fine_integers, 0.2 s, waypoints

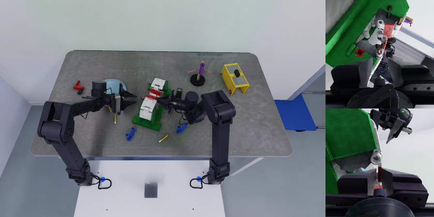R 381 -28 125, 27 96 1, 22 -8 97, 6. L 366 86 142, 20 -93 -30, 49 -17 86, 27. Camera -166 -34 928, 52 -2 -85, -1 -100 2
38067,-2795,12497,5481,21123,22136,578,36625,8645,14236,17731,6131,-1694,2716

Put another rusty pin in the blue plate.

38094,-2775,12419,5458,21103,22279,0,37406,8141,13540,17671,5969,-1682,2840
